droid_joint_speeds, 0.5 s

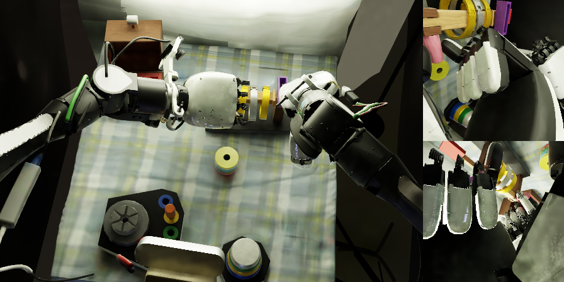R joints 4 -62 57 -36 -57 -28, 439 -174 133, -25 32 -92, -96 2 27, 52, tips 41 111 69, 45 34 75, 27 75 4, 41 71 -10, 53 70 -27. L joints 17 -81 88 98 -40 13, 516 -10 90, 22 -9 -97, 5 -99 10, 14, tips 20 -91 80, 20 -50 80, 19 -74 17, 37 -73 8, 51 -74 -6. Camera 11 -50 1016, 43 4 -90, 8 -100 0

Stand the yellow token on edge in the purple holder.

[0.00, 0.00, 0.00, 0.00, 0.00, 0.00, 0.39, 0.000, 0.000, 0.000, 0.000, 0.000, 0.000, 0.000, 0.000, 0.000, 0.000, 0.000, 0.000, 0.000, 0.000, 0.000, -0.01, 0.00, 0.00, 0.03, 0.01, -0.01, 0.53, -0.004, -0.022, 0.006, -0.002, 0.018, 0.006, 0.000, 0.000, 0.000, 0.000, 0.000, 0.000, 0.000, 0.000, 0.000]
